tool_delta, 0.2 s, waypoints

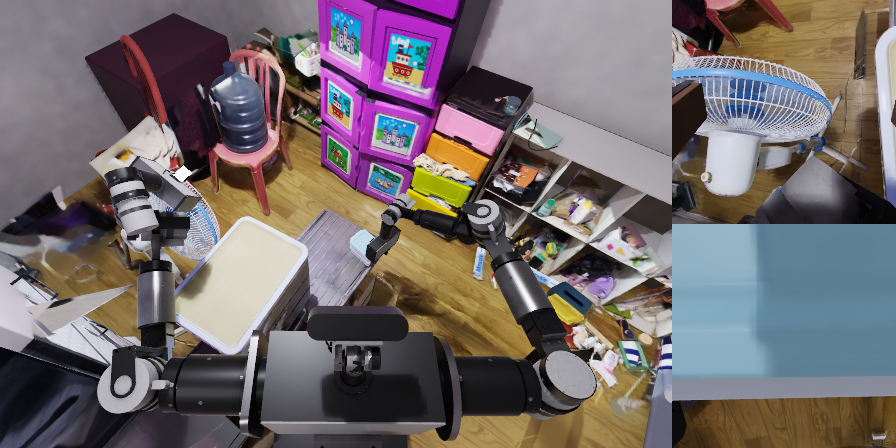R 196 1286 705, 0 100 1, 73 0 69, 74. L -387 737 609, 0 82 58, 78 37 -51, 74. Camera 1333, 1 83 56, 100 -1 0

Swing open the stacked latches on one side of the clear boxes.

R499499500500500500492
